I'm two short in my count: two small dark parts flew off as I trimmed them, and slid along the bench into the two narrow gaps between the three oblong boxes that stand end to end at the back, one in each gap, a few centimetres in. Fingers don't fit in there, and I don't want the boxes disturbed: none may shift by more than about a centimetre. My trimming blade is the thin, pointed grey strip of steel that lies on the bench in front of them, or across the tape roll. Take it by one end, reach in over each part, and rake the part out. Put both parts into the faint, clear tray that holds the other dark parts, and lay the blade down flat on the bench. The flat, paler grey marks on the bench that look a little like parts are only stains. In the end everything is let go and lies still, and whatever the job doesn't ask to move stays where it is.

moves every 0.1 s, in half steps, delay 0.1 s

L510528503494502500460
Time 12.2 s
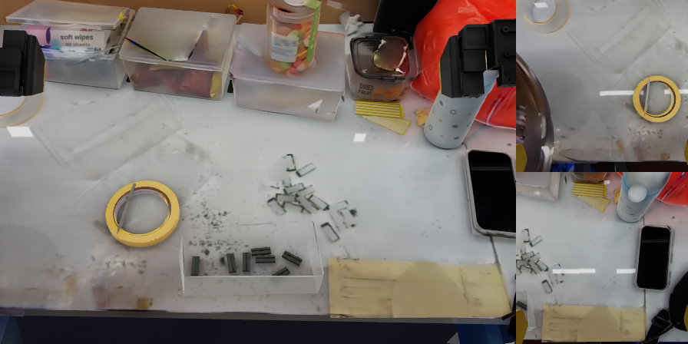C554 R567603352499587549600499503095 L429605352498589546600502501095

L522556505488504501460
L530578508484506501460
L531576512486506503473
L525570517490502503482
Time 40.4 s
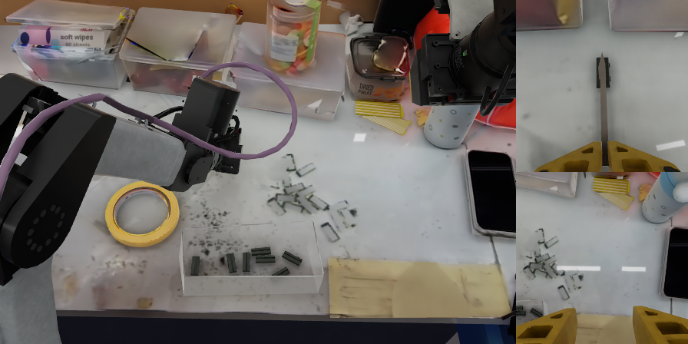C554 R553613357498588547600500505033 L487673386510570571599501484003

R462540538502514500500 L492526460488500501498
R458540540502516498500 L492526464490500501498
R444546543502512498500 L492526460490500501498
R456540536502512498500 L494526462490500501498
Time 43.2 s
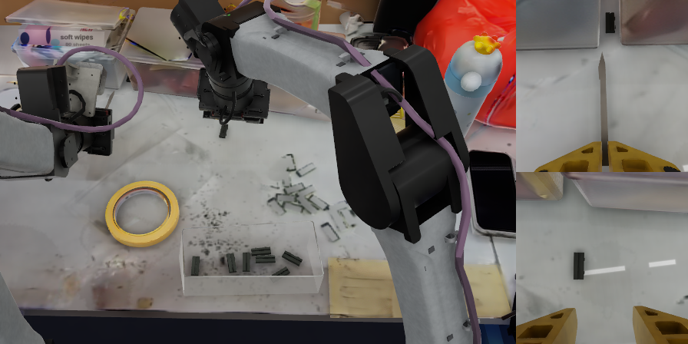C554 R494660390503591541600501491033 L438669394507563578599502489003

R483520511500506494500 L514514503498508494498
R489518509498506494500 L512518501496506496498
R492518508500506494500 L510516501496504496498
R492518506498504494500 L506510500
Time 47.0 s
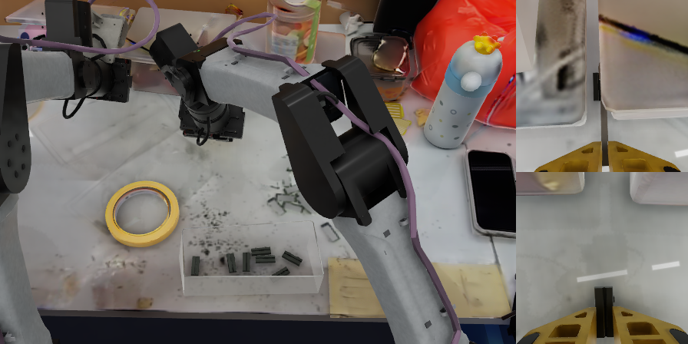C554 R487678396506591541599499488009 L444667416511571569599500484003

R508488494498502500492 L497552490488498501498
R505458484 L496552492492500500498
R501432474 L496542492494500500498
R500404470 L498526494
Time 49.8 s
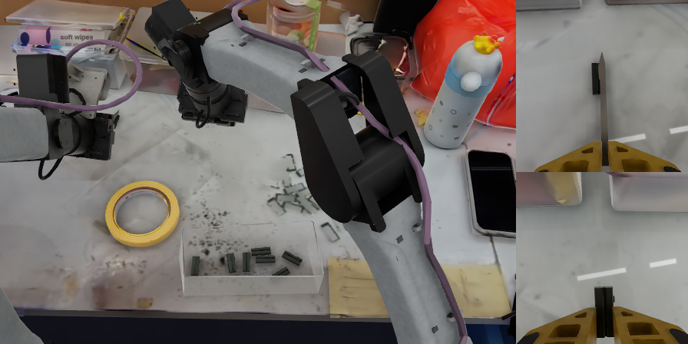C554 R488666393507591541599499486009 L440670387510576564599500486003

L494478500
L494478500
L494476502
L494478502
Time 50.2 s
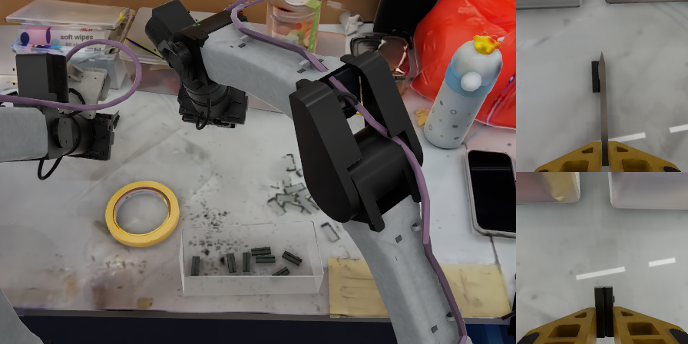C554 R488666393507591540599498486009 L440669387510576564599500485003

L496486502
L500496500
hold
L502504498
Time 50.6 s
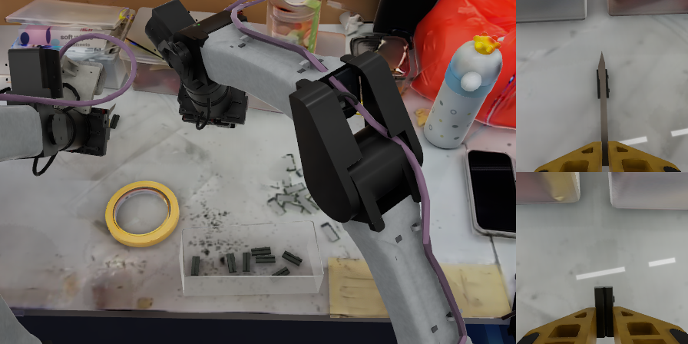C554 R488666393507591540599498486009 L439667387510575566599500485003

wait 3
R499490472500498504491 L518510505508500498498
R501484444498496506491 L534518510516498497498
R500472418498494508491 L549528515524496497498
R487448443503494512491 L540530510518496497498
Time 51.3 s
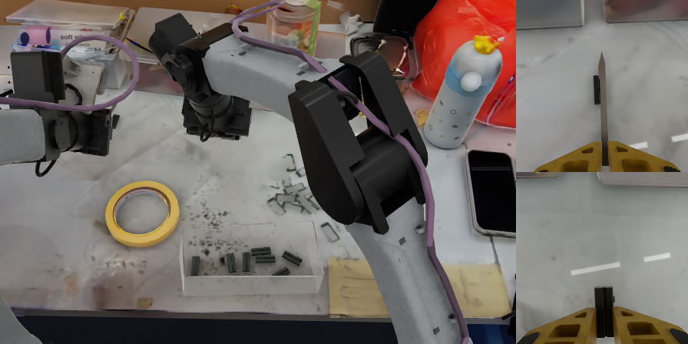C554 R491670387510593537599495486009 L441667388511572569599500484003

R481436447507494518491 L537530516520494497498
R483444439505496520491 L533528520526492495498
R492458415499494518491 L541534520528490495498
R487462433497496516491 L535532514522492497498
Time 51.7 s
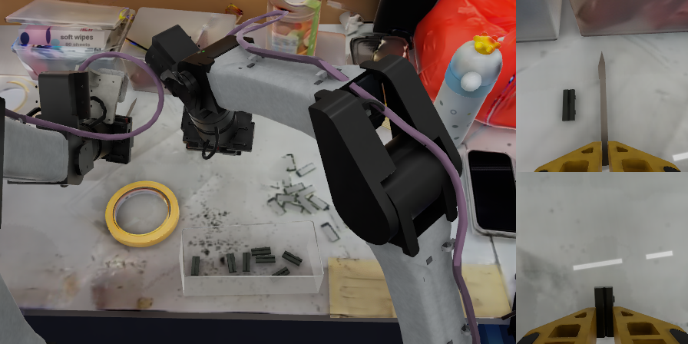C554 R491665377506592538599498489009 L449670390512564576599500484003

R483464435497494518491 L517520513516492497498
R488470429497494520491 L497510510512490499498
R495478412493492520491 L494516504508492500498
R491476405493490522491 L494532496502492500498
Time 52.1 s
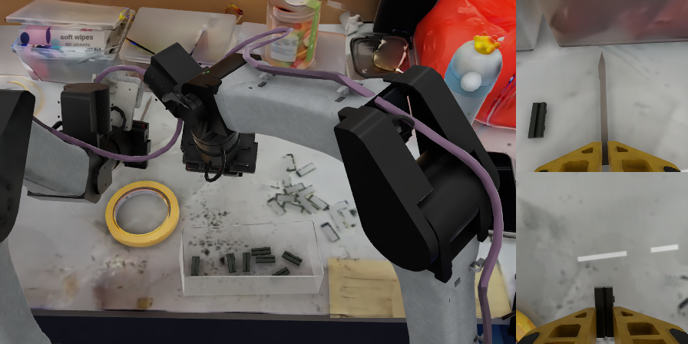C554 R491664366501593536600502492009 L453672392514557581599500483003

R485476409495490526491 L494542492498494500498
R487482407495490526491 L495544490496494500498
R487486405493490524491 L495536490498494500498
R485486407493490524491 L497528490
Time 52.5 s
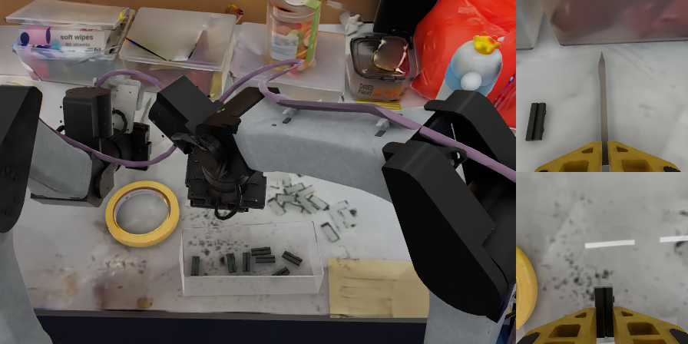C554 R492663351493594532600508497009 L453674393513557581599500484003

R485486407493490526491 L497524488
R487486435495492522491 L495524488498494500498
R489490445495496516491 L495526488496494500517
R487494449497498512491 L495526488496494502517
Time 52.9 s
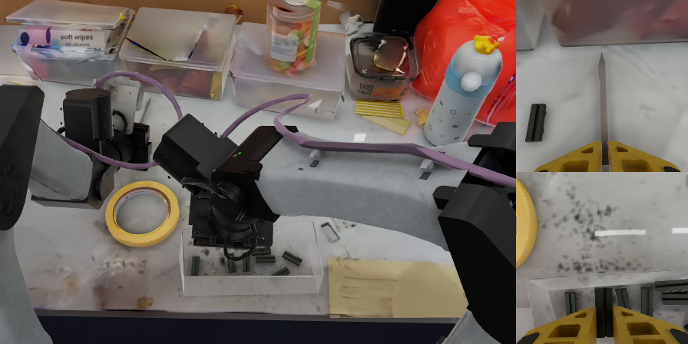C554 R492664338485595529599515501009 L453674393513556582599500484005

R490496457497498510491 L492494492496496502512
R493492472497500510491 L490456497
R494486492499502510491 L494450500
R494486494500502508491 L489446509488500501515
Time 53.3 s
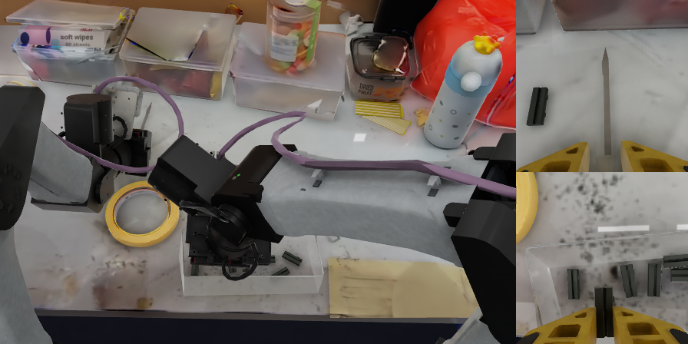C554 R491665333484595528599516502009 L452675391511558581599500486019

R496486494500500508491 L483456517474500503515
R498486494500500506491 L471468521458500506508
R498488496 L463478514450500507500
R498494496 L464492500444502507500
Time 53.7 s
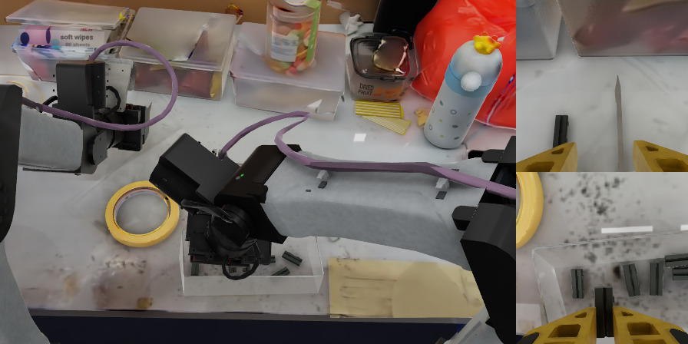C554 R490663333482594529598519501009 L449667397509565576599500488033

L471510486444504507500
L477530475444506505500
L488538463454506504500
L490530467460506502500
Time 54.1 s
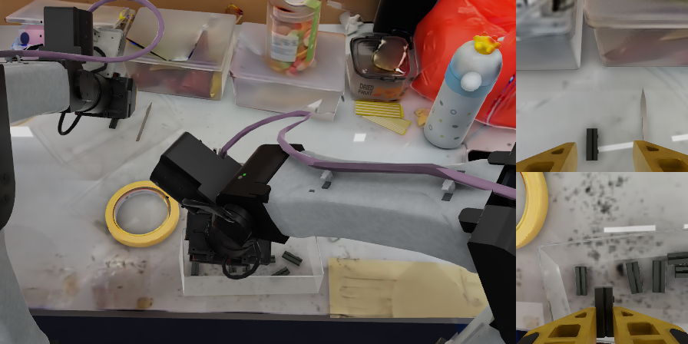C554 R490663332481594528598520501009 L444664401506578562599501489033

L489516477466506502500
L486504491470504500500
L484498495472504501500
L485500489470504500500
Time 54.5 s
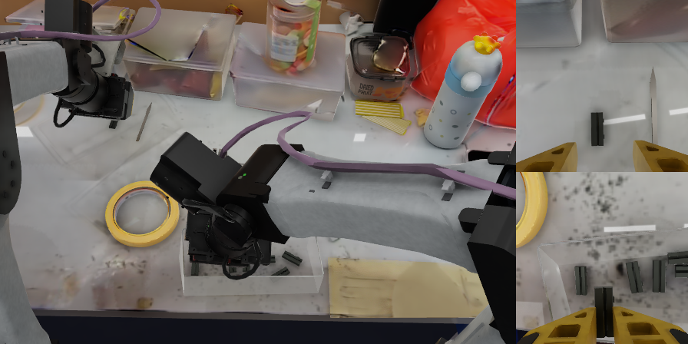C554 R490663332481594528598520501010 L442666400505586551599501488033

L491504485476504501500
L495506480480504501500
L499508478486504499500
L499504484490502499500
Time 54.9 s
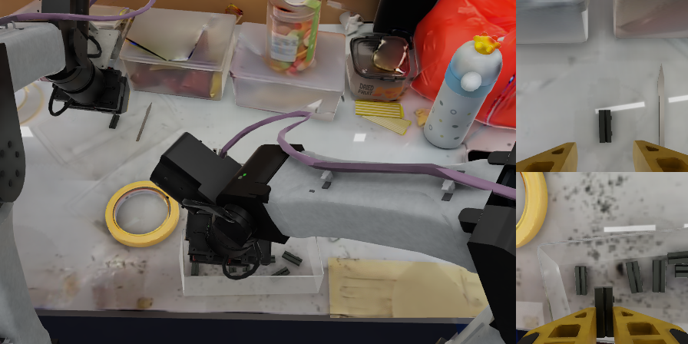C554 R490663332481594528598520501010 L441667400505590544599501488033

L499500490492502500500
L498500492492502500500
L498498494494502500500
hold
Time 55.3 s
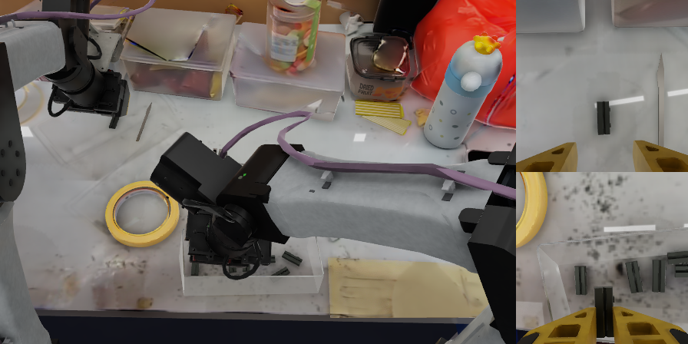C554 R490663332481594528598520501010 L441667399505591541599501487033

hold
hold
hold
L502498504
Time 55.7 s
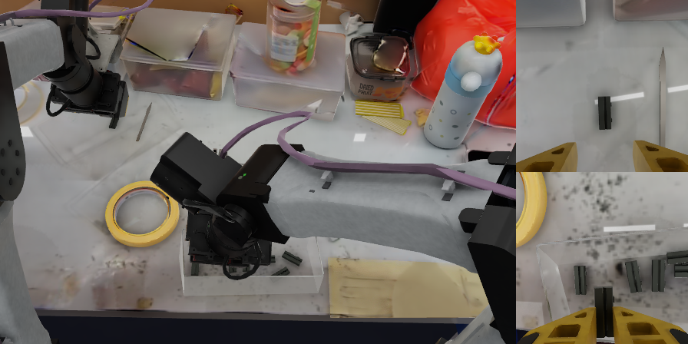C554 R490663332481594528598520501010 L441667398505592539599501487033

L502498504
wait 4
R496506502494496500491 L501528514
R494512504488490497491 L503554526502496500500
R492514504486488495491 L502560530
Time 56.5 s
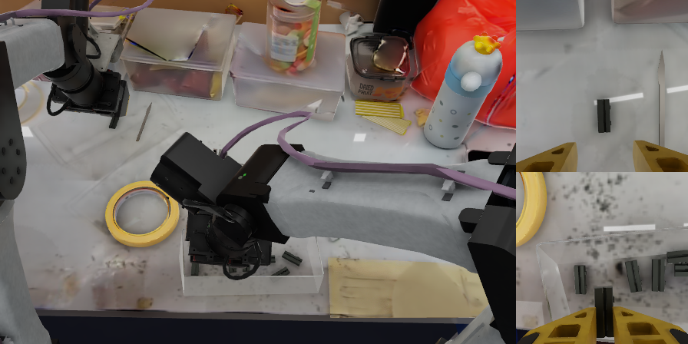C554 R490663332481594527598520502010 L441669399505592539599500487033

R486518507482486493491 L503546520
R482522507480482493491 L503524514
R477546511484484497491 L503512512506498500500
R477570511490488497491 L504518506
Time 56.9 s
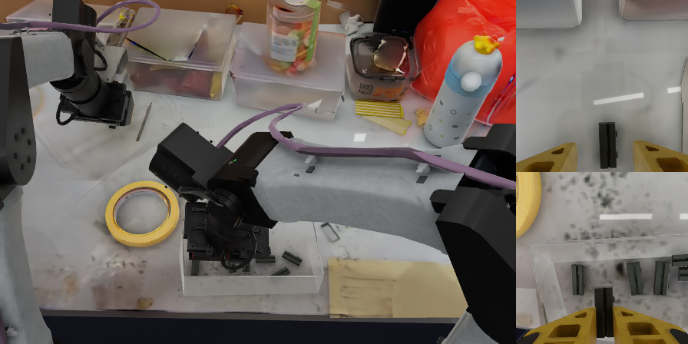C554 R489666333483597519598517505010 L441676402505592539599500487033

R480564509494492500491 L504522498
R482552507498494502491 L504526496
R482536507 L504528494
R484526507 L504524492500498500488
